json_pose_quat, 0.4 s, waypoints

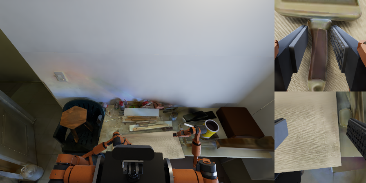R 372 -399 183, 25 1 -97, 1 -100 -1, 72. L 267 45 43, -11 -35 -93, -97 26 2, 29. Camera -80 -14 1319, 66 1 -75, 3 -100 1
{"right": {"position": [0.372, -0.399, 0.183], "rotation": [0.004, -0.992, -0.003, -0.126], "gripper": 0.072}, "left": {"position": [0.267, 0.045, 0.043], "rotation": [0.155, 0.599, -0.778, 0.108], "gripper": 0.029}}

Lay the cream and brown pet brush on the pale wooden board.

{"right": {"position": [0.371, -0.397, 0.182]}, "left": {"position": [0.268, 0.044, 0.043], "gripper": 0.068}}
